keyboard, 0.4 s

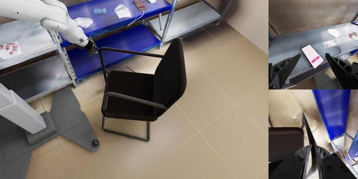R -196 969 880, 45 85 26, -7 -26 96, 14. L -1206 815 452, -16 59 79, 98 -2 21, 82. Camera 950, 8 86 50, 100 -9 0

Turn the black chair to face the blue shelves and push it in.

R> d39 w16 i6 e4 l1 x2
